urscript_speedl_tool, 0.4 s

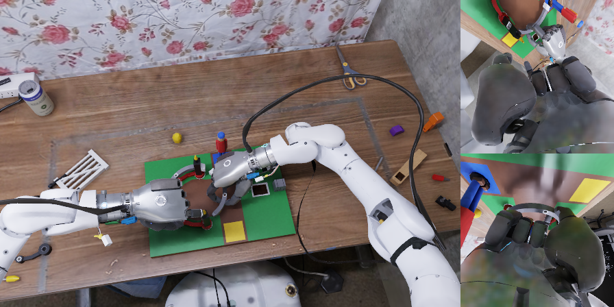R -20 965 339, -9 97 -24, 94 0 -34, 10, tips -63 -155 222, -60 -173 224, -24 -140 128, -9 -151 127, 10 -155 115. L -100 830 252, 22 95 23, 84 -30 44, 31, tips -68 152 208, -67 192 209, -31 151 116, -11 156 108, 6 158 101. Camera 1037, 0 89 45, 100 0 0

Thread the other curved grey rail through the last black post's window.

speedl(in_tool([0.000, -0.002, 0.000, 0.00, 0.00, 0.00]), a=5) # right
rq_move(255) # right
set_thumb([0.000, 0.000, 0.000]) # right
set_index([0.000, 0.000, 0.000]) # right
set_middle([0.000, 0.000, 0.000]) # right
set_ring([0.000, 0.000, 0.000]) # right
set_little([0.000, 0.000, 0.000]) # right
speedl(in_tool([0.000, 0.000, 0.000, 0.00, 0.00, 0.00]), a=5) # left
rq_move(168) # left
set_thumb([0.000, 0.000, 0.000]) # left
set_index([0.000, 0.000, 0.000]) # left
set_middle([0.000, 0.000, 0.000]) # left
set_ring([0.000, 0.000, 0.000]) # left
set_little([0.000, 0.000, 0.000]) # left
